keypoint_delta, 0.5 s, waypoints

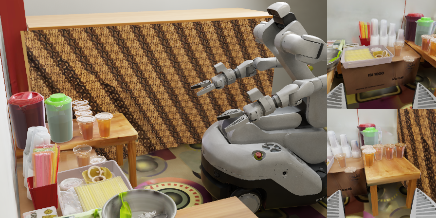R 182 640 2054, -92 35 -17, -18 2 98, 119. L 266 642 1565, -92 38 -12, -13 -1 99, 119. Base. Camera 908, 0 34 94, 100 0 0

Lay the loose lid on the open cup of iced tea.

R500500500 L500500500501500496499500504 B525499505
